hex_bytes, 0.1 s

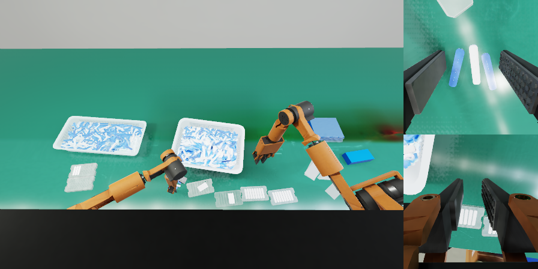R 264 810 370, 0 100 0, 98 0 19, 21. L -122 935 298, -1 100 0, -35 0 -94, 59. Base. Camera 944, 0 85 53, 100 0 0

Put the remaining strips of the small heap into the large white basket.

800800800800800800B197FE80280B8008008002B5800800800
